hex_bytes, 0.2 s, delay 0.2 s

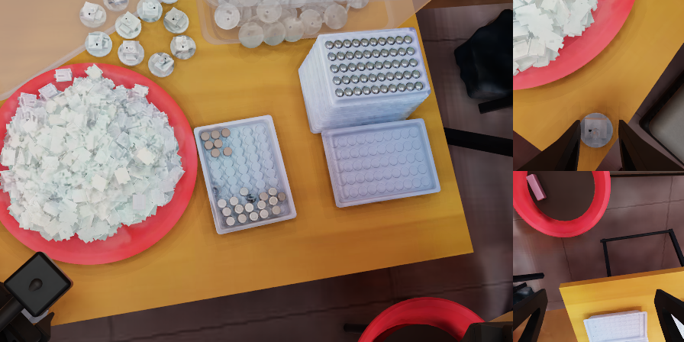R 359 550 -40, -4 100 0, -100 -4 -3, 90. L -101 680 4, 35 86 36, 71 1 -70, 31. Camera 710, 20 95 23, 98 -20 0

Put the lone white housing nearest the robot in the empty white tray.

8008008008008008000177FE7F280E7F98157FEFFF
